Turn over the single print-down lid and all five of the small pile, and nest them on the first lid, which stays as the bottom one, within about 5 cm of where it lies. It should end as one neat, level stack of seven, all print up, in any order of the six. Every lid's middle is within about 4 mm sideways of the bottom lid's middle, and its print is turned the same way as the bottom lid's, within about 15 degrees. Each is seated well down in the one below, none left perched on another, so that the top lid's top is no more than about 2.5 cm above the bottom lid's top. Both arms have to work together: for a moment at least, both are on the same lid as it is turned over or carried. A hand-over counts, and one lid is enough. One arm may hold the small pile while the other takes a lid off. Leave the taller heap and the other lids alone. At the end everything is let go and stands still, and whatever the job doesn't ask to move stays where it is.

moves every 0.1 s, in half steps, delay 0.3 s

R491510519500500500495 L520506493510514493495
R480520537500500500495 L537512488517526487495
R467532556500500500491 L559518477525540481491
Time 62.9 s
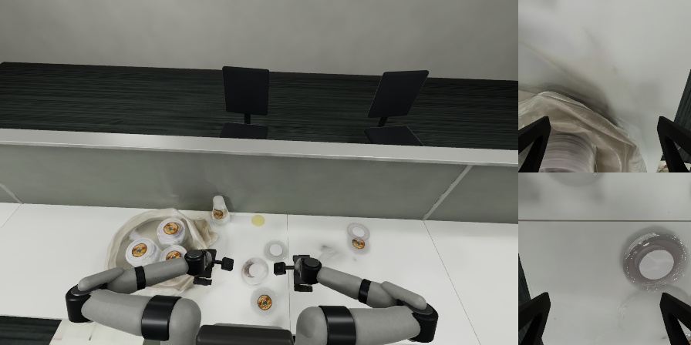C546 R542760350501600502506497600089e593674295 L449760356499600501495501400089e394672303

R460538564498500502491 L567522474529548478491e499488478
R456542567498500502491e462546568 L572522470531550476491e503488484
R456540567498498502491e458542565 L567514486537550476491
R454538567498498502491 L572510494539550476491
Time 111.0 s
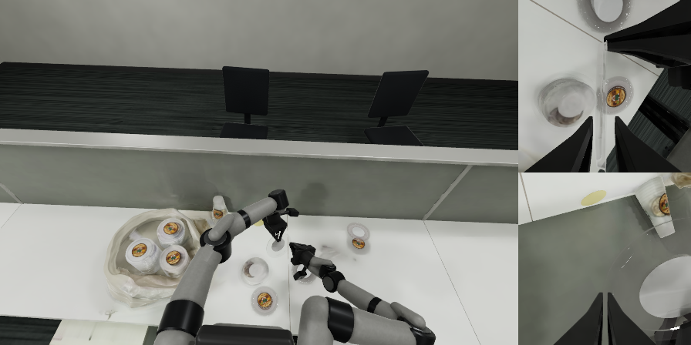C546 R535755386453538579414460468004e598692286 L521744384519592465542460419015e470670340

L502502500500502500495
L502504500500502500495
L502502498500500500495
L502502498500500500495
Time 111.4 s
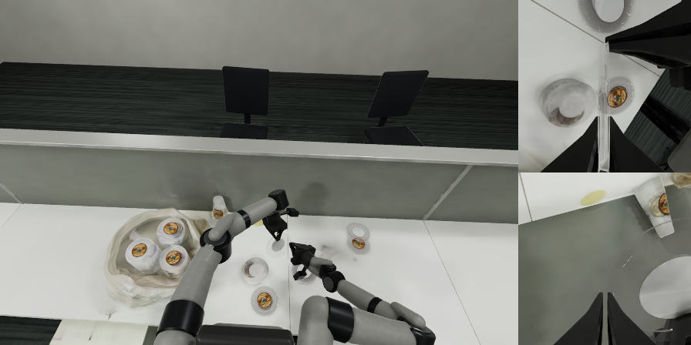C546 R535755386452538579414460467003e598692286 L521744385518592466542461418006e470670339

L500502500500500500506
R500500500500500500514
R500500500500500500512
R511490481500500500508
R520480463
R533482448494506500500 L490508509504504500500
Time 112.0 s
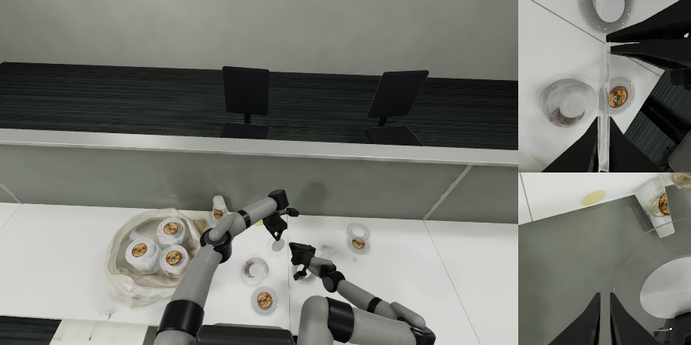C546 R535755386452538579414460468014e599690286 L521745385518592466542462418005e470670339

R539488446488512501500 L479516519506508498500
R533504456478524505500 L472528498520522493500
R530516470470536508500 L460538474533534488500
R523528477465544510500 L461540452537542482500
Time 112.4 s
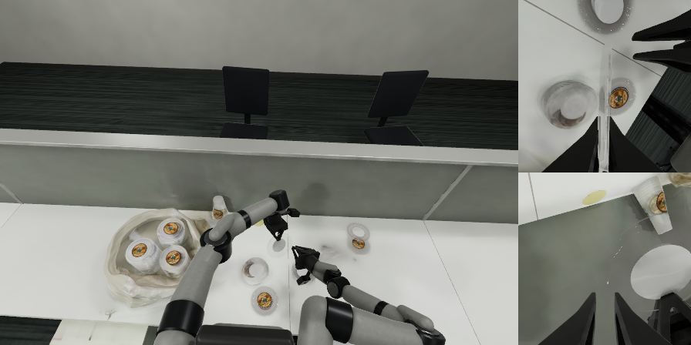C546 R539752379454539579414459470015e599684283 L522745385518592466539462416005e467670340

R517532481463546512500 L455542453539540484500e371504484
R519534483461548512505 L455542453539540484500e390494474
R515534483461548514505 L461534452539542484500
R511532483461546514500 L465528458543544483500
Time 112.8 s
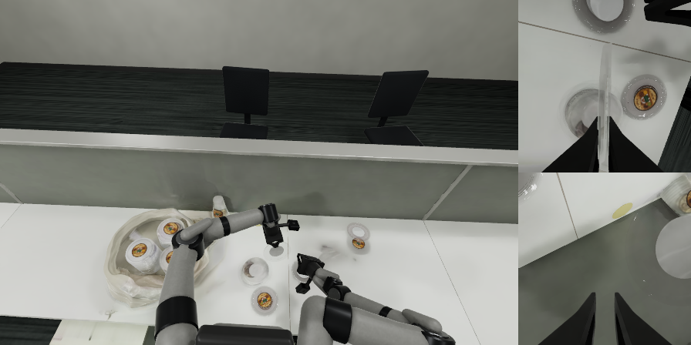C546 R545757373475557578414449509015e599677280 L517753377522597487507485401005e444674340

R509534481461546514500e491502519 L465530458543542483500
R509534481461546514500e489502523 L465534450541542484500
R514524495465546512500 L469528456543544481500
R516516503469548510505 L469530454543544481500
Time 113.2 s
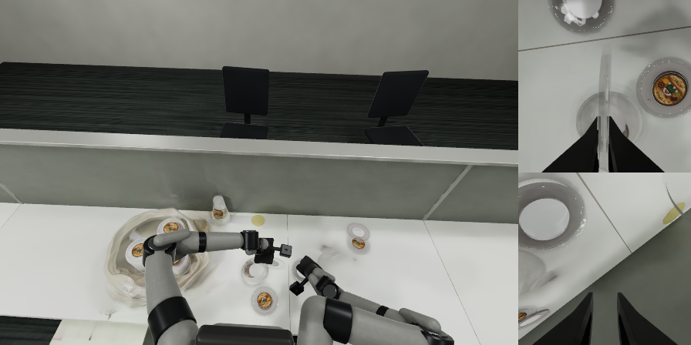C546 R549766367493578563431451553019e599678281 L512760365533594506474516405005e427673334

R515536483461548512505 L471528454543544481500
R513540479459546514500 L473526451541544484500
R513536483461546514500 L475526451541544484500
R513538481461548514500e490520535 L477526451543546481500e479520483
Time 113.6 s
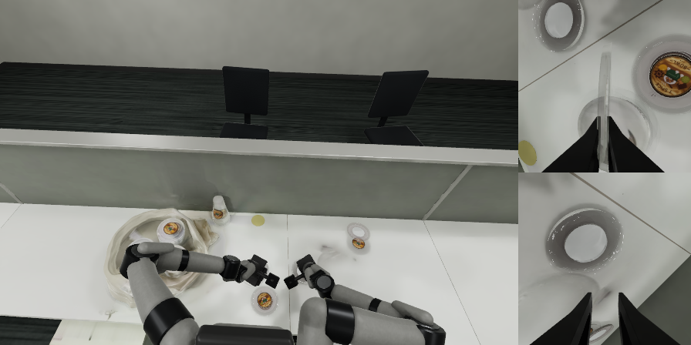C546 R552773364504592539459466584023e597681286 L507767354550584520450547428005e417672327

R511540477459548514500e488522537 L473530453543544481500e477532485
R507526488469536510500 L474530459531534486500
R502514498480526507500 L478526465521526491500
R500510494488514505500 L491510488512512495500e485518491
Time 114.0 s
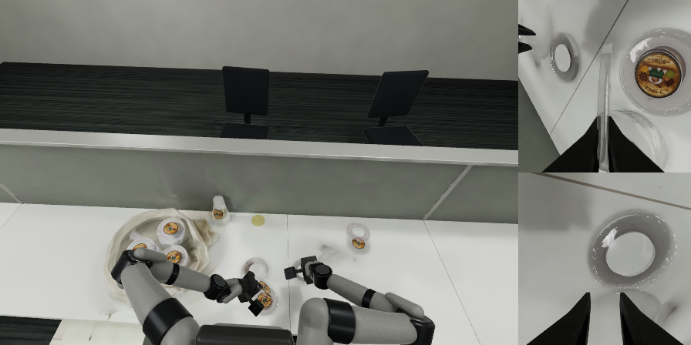C546 R555781359503600509494491599024e596686291 L503771344568569525439572467005e413674324

R500506496494504502500 L498504500e485514491
R500504496
R500504498 L496502500
L496502498
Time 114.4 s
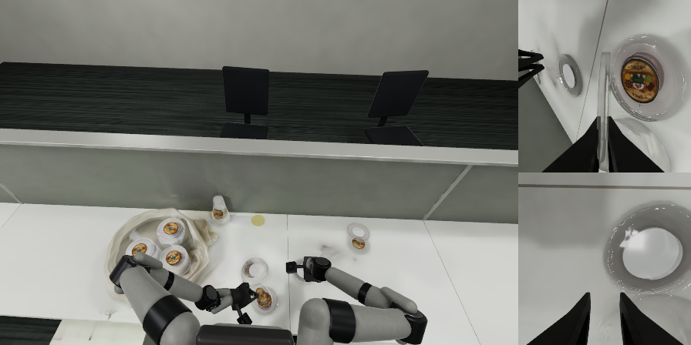C546 R556782360501600501505499600024e595688295 L501774340573564524439577480005e411678323

R500502496 L496502498
R500502496
hold
hold
